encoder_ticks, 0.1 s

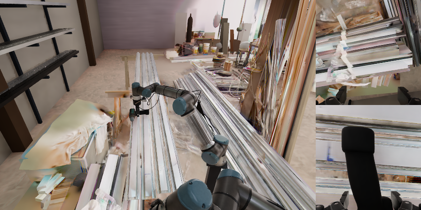R joints 63 -49 52 -94 -90 -48, 746 -617 954, 0 0 -100, -36 93 -1, 75. L joints 73 -127 112 -104 -82 -15, 372 442 1188, 51 -1 -86, 0 100 -2, 88. Camera 255 727 1855, 19 -85 -49, -98 -21 0
2761,1495,2644,980,1020,1499,75,2877,600,3319,866,1112,1874,88

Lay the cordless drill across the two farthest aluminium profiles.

2760,1494,2653,971,1021,1498,34,2877,600,3319,866,1112,1874,88
